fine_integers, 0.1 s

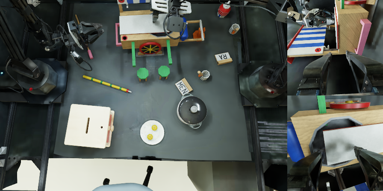R 231 -34 131, -2 25 -97, -7 97 25, 59. L 198 216 121, 28 -96 0, 1 0 -100, 28. Camera -239 26 818, 22 1 -97, 2 -100 -1
23099,-3353,13063,1105,-31010,-3882,5864,19779,21590,12139,-2839,20665,-20687,2813

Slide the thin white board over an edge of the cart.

22967,-1861,13567,1182,-31057,-4008,5955,19775,21582,12142,-2836,20671,-20686,2804
